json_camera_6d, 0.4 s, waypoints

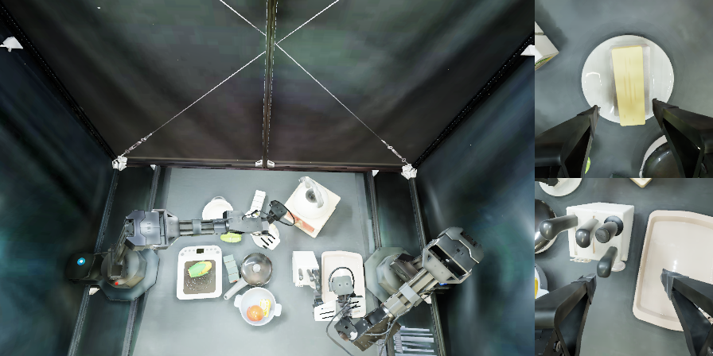R 184 349 1025, -18 -25 95, 98 -11 16, 63. L -22 212 1213, 8 30 95, 71 65 -26, 51. Camera 1225, 2 -43 -90
{"right": {"position": [0.184, 0.349, 1.025], "rotation": [-0.063, -0.962, -0.265, 0.981, -0.108, 0.160], "gripper": 0.063}, "left": {"position": [-0.022, 0.212, 1.213], "rotation": [0.695, -0.701, 0.159, 0.715, 0.649, -0.261], "gripper": 0.051}}

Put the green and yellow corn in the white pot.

{"right": {"position": [0.184, 0.349, 1.025], "rotation": [-0.061, -0.962, -0.265, 0.981, -0.107, 0.163], "gripper": 0.063}, "left": {"position": [-0.068, 0.217, 1.153], "rotation": [0.769, -0.624, 0.139, 0.636, 0.725, -0.265], "gripper": 0.060}}
